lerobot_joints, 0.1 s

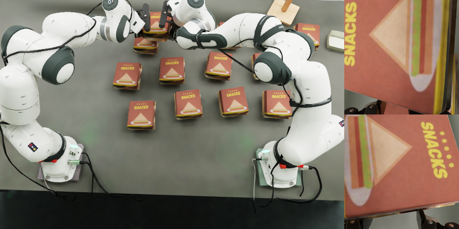R joints 30 43 11 -85 -11 151 -36, 621 9 154, 29 29 -91, 95 -17 25, 64. L joints -42 29 12 -110 -21 163 75, 635 158 147, 35 -25 -90, -94 -6 -34, 34. Camera -222 -20 1242, 33 1 -94, 3 -100 0
{"right_j1.pos": 29.7, "right_j2.pos": 43.3, "right_j3.pos": 11.2, "right_j4.pos": -85.2, "right_j5.pos": -10.5, "right_j6.pos": 151.4, "right_j7.pos": -36.4, "right_grip.pos": 71, "left_j1.pos": -42.0, "left_j2.pos": 29.3, "left_j3.pos": 11.6, "left_j4.pos": -110.3, "left_j5.pos": -21.4, "left_j6.pos": 163.5, "left_j7.pos": 75.2, "left_grip.pos": 38}

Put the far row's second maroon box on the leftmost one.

{"right_j1.pos": 34.1, "right_j2.pos": 50.5, "right_j3.pos": 9.8, "right_j4.pos": -74.7, "right_j5.pos": -11.7, "right_j6.pos": 148.7, "right_j7.pos": -34.0, "right_grip.pos": 71, "left_j1.pos": -37.2, "left_j2.pos": 26.2, "left_j3.pos": 7.6, "left_j4.pos": -116.0, "left_j5.pos": -24.8, "left_j6.pos": 168.1, "left_j7.pos": 81.9, "left_grip.pos": 38}
